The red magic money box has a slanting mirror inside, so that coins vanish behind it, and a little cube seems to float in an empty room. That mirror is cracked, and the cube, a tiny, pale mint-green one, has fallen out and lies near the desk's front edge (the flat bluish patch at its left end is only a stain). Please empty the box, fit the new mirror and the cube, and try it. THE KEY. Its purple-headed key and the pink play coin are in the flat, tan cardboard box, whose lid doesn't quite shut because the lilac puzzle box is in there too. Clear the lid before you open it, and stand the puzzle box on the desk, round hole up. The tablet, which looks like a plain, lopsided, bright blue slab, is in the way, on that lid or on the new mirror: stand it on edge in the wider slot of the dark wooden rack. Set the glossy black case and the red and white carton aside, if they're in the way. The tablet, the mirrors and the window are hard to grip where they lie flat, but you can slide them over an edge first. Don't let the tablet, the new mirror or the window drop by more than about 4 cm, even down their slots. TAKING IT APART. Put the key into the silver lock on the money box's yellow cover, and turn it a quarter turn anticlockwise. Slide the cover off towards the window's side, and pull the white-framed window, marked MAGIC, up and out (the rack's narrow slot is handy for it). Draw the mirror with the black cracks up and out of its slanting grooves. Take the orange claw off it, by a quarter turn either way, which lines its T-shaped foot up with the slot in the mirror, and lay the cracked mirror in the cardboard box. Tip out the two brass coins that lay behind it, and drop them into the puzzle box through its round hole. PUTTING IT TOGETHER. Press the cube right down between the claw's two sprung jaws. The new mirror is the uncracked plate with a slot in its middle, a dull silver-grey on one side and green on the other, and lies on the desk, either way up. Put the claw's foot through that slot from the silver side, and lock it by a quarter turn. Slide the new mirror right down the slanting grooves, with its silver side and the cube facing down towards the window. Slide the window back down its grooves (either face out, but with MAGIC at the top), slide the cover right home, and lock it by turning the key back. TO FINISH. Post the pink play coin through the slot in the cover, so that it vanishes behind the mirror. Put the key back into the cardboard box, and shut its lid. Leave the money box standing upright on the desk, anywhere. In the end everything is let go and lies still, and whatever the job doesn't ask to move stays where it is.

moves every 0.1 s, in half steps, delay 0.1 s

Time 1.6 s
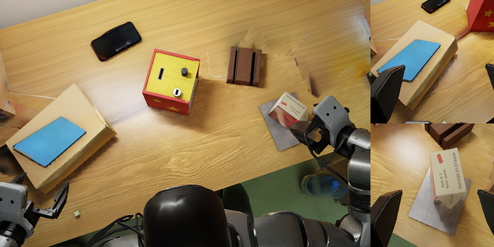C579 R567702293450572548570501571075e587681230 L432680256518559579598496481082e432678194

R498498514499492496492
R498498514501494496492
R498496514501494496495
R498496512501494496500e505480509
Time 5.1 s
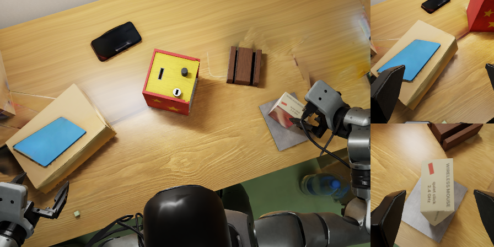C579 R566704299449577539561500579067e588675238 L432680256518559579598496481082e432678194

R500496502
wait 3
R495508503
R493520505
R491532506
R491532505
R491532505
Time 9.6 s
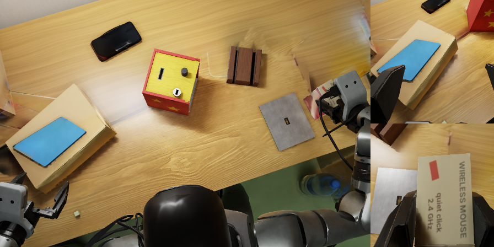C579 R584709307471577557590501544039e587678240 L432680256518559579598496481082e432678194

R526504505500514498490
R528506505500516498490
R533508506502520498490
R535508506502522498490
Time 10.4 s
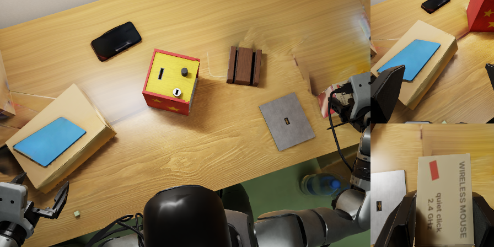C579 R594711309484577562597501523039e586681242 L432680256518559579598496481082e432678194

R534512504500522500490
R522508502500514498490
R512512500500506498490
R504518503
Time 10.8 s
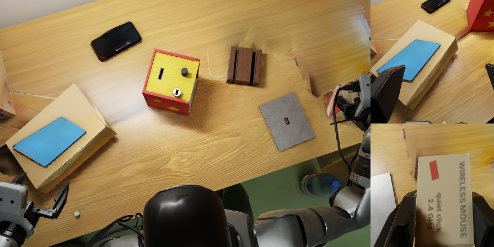C579 R598713309490577563599501514039e585682242 L432680256518559579598496481082e432678194

R502524502
R502526500
R502516502
R502510500499500496526
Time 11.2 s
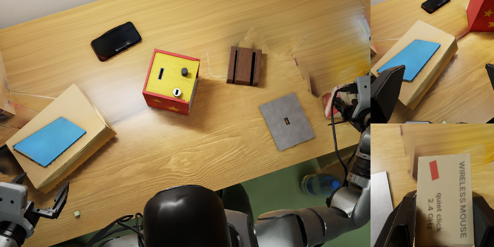C579 R598717309490577564599502514039e584683242 L432680256518559579598496481082e432678194

R502504500499500496526
R500504500498500498521
hold
hold
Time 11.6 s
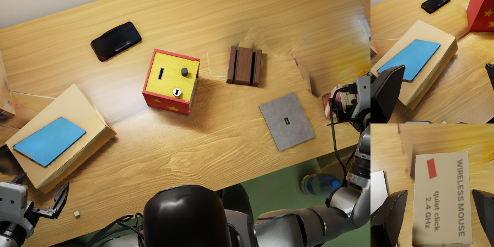C579 R599718309491577563599501513063e584684242 L432680256518559579598496481082e432678194

hold
hold
R500464486
R501428472
R500436476
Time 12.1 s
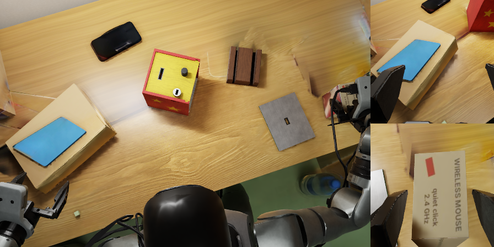C579 R600713307494578562599498512063e585682241 L432680256518559579598496481082e432678194

R493466493
R494492499
R498496500
R498496500
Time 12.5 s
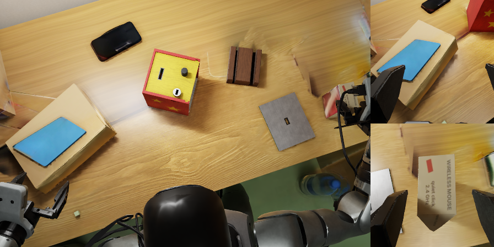C579 R599709306493577563599499513063e586680240 L432680256518559579598496481082e432678194

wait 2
Le500500500
L501500504500502498500e500502502
L505500507503504496500e497504506
L506502511503508492500e497506508
L509502516504512491500e496506511
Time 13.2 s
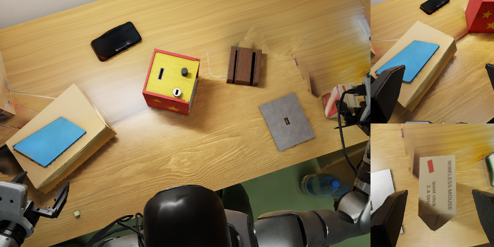C579 R599709306492577563599499513063e586679240 L432680257519558579598495480082e432679195

L509504520504514489500e494506513
L510502524504514487500e493508517
L512504526504516487500e493508519
L515504529505518485500e492508523
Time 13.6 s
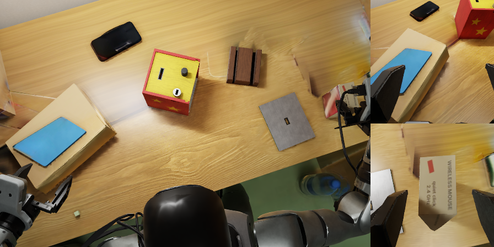C579 R599709306492577563599499513063e586679240 L434680260530553579595488472082e431680197

L517506531505520483500e492508525
L516506535505522483500e491508527
L518508536505522483500e491508529
L520510538505524485500e490506531
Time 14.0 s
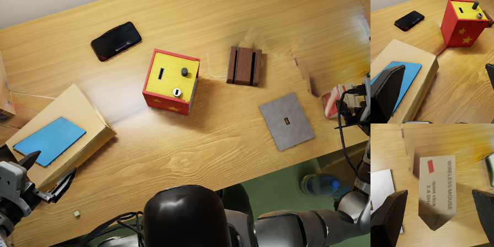C579 R599709306492577563599499513063e586679240 L437681266545546577589479460082e430682202

L522512538505524485500e492506533
L521512540503524484500e492504535
L521514540502524486500e491504537
L521516540502524488500e491500537
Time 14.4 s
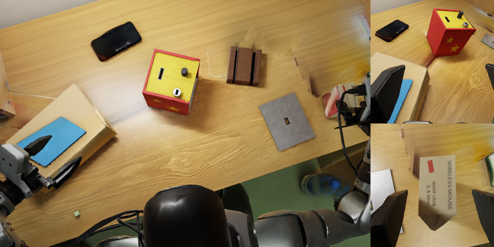C579 R599709306492577563599499513063e586679240 L440683274562536570579470446082e428684209

L522520538500522488500e493500537
L522522538500522490500e493498537
L522524538499522494500e495496538
L520526536498520498500e495494538
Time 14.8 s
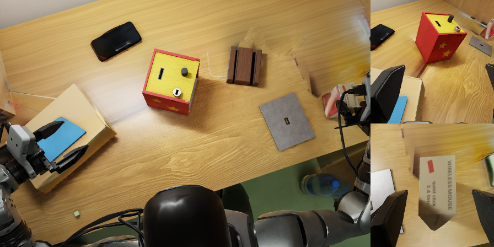C579 R599709306492577563599499513063e586679240 L444686281573531562569464437082e427684215

L518530534498520500500e495492538
L515532531498518502500e498490536
L511532528497518504500e498488534
L508532524497516506500e498486532
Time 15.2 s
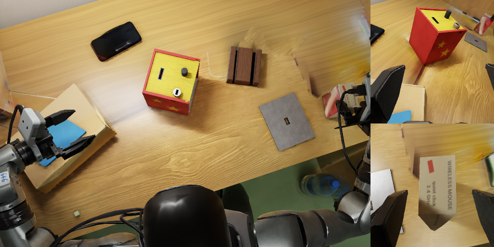C579 R599709306492577563599499513063e586679240 L447692287579531553561462431082e427683222

L504534521496514509500e499484530
L501534518498512512500e499484528
L497532516498512514500e499482528
L492530513497512516500e501482527
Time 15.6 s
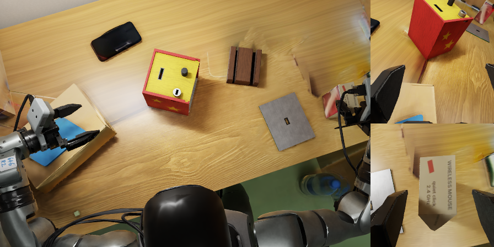C579 R599709306492577563599499513063e586679240 L447699291581537546558463428082e427680228

L486530510497510518500e501480527
L479530506496508520500e500480522
L475526504498508522500e501480518
L471522501498508522500e501480518
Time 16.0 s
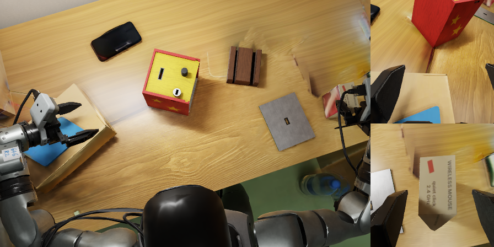C579 R599709306492577563599499513063e586679240 L445704292579546541558466426082e427678232

L468520498498506522500e501480514
L466516496498504522500e500480512
L464512496498504522500e500480510
L464508496498504520500e502480511
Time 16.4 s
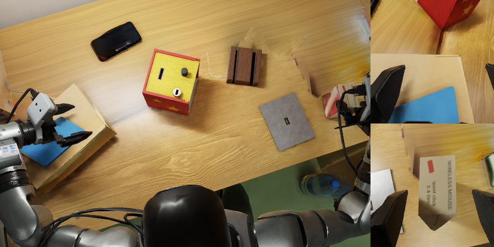C579 R599709306492577563599499513063e586679240 L439709291573558536560472425082e427674235

L465506494498504520500e500482510
L465504492498504520500e501484506
L468500494501504516500e501486504
L470496495501502516500e501486504
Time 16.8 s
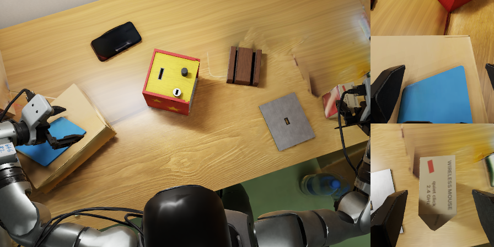C579 R599709306492577563599499513063e586679240 L434711290567566533561477424082e427672236

L474494495502500513500e500488502
L480492498502502511500e500490502
L486492501503502509500e501492504
L489490502503500505500e500492502
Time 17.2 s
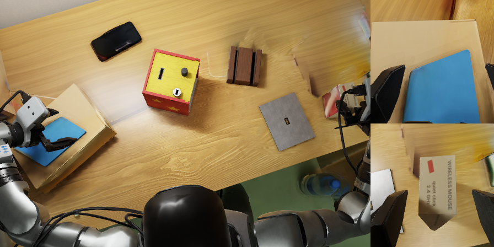C579 R599709306492577563599499513063e586679240 L429712288562572532562480424082e427671237

L497490504e500494500
L499488508
L499486508506500501500
L498484510506500501500
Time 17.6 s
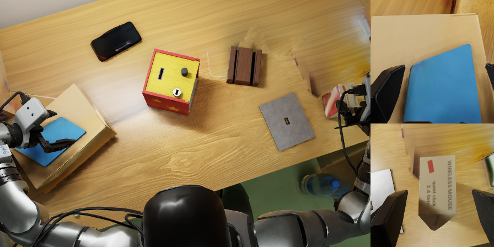C579 R599709306492577563599499513063e586679240 L428713287561573531562480424082e427670237

L503486509506502499500
L501486508506500499500
L503488509
L503488509
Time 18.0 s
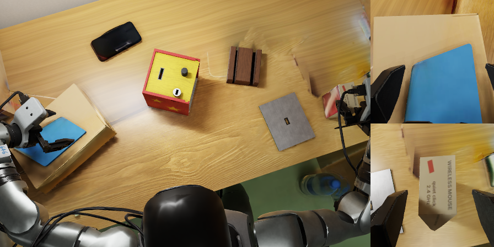C579 R599709306492577563599499513063e586679240 L428713288561573531562481424082e427670237

L503488509
L503488509
L503488509
L503488509
L503488509
L503488509
L503488509
L503488509
L503490507
L501492504
L501494504
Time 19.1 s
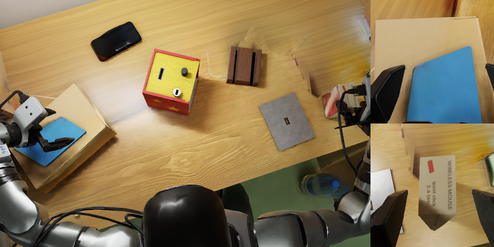C579 R599709306492577563599499513063e586679240 L428712288561572532562482424082e427670237

L500496502
L500496502
L500496502
L500496502
L500496502
L500496502
L500496502
L500500502
L500506500
L498508498
L500510498
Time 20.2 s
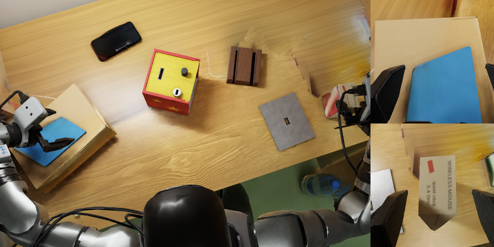C579 R599709306492577563599499513063e586679240 L428712288561572532562482423082e427670237

L500508500502502500500
L500510500
L500512498
L500510498
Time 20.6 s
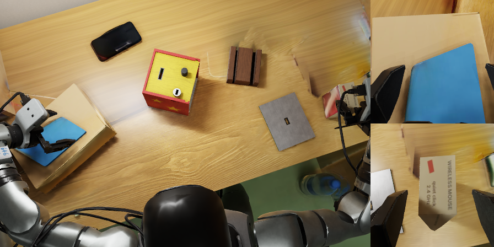C579 R599709306492577563599499513063e586679240 L428714287561572532561482423082e427671237

L502508500
L502508500
L504510501
L504510501
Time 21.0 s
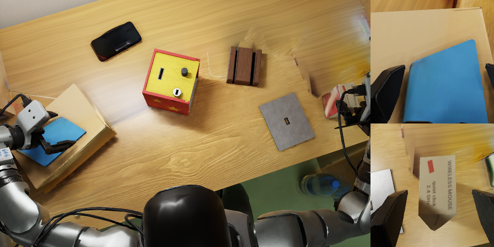C579 R599709306492577563599499513063e586679240 L428716287561572532562482423082e427672237

L504510501
L502510500
L502510500
L502508500
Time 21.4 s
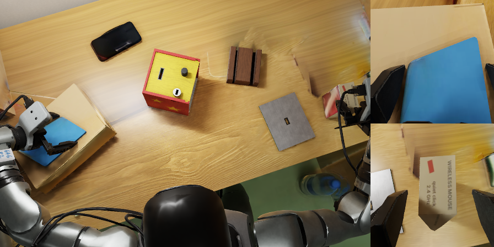C579 R599709306492577563599499513063e586679240 L429718287561572532561482423082e427673237

L500508498
L502510500
L502508500
L502506498
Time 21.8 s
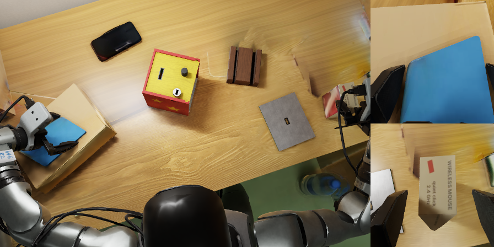C579 R599709306492577563599499513063e586679240 L429718287561572533561483423082e427673237

L503506496
L503506496
L500500500500500500500
hold
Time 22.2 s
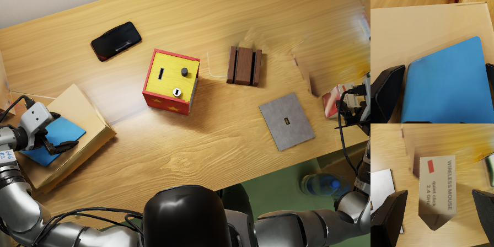C579 R599709306492577563599499513063e586679240 L429718287561572533561483423082e427673236

hold
hold
L502500500500500500460
L502500500500500500460
L500500500500500500460
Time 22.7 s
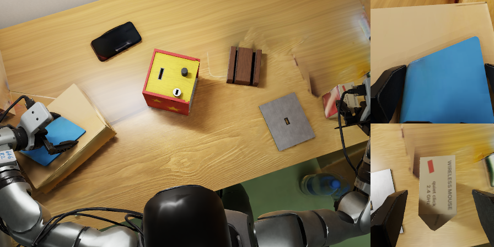C579 R599709306492577563599499513063e586679240 L429718287561572533561483423079e427673236

L498500500500500500460
L498500500500500500460
hold
hold
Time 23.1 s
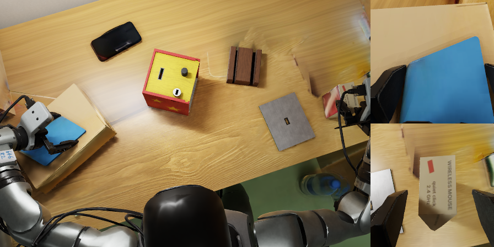C579 R599709306492577563599499513063e586679240 L429718288561572533561483423079e427673236

L500488500
L500476500
L500466500
L500462500
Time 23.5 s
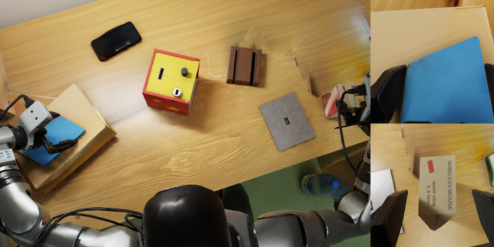C579 R599709306492577563599499513063e586679240 L429716288561572533561483423079e427672236

L500474498
L500486498
L500492500
L498494502
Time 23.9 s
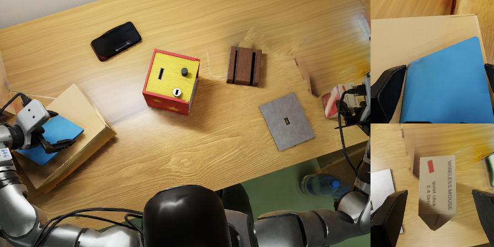C579 R599709306492577563599499513063e586679240 L429713287561572533561483423079e427670235

L498494502
L498494502
L498494502
L498494502
L498494502
L498494502
L498494502
L498492502
L498494502
L500494502
L498496502
